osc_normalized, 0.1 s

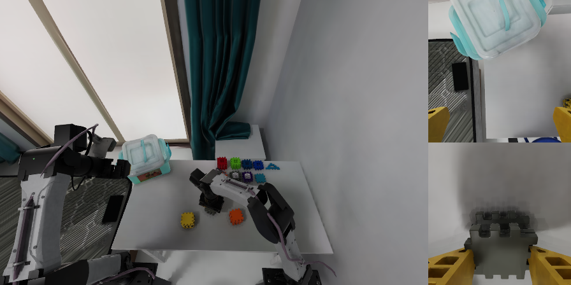R 264 2 32, 0 0 -100, -35 -94 0, 44. L 274 352 320, 49 0 -87, -2 -100 -2, 94. Camera -56 -26 840, 67 3 -75, 4 -100 -1

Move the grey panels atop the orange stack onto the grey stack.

[0.007, -0.003, -0.008, -0.001, 0.001, 0.005, 0.15, 0.000, 0.000, 0.000, 0.000, 0.000, 0.000, -1.00]
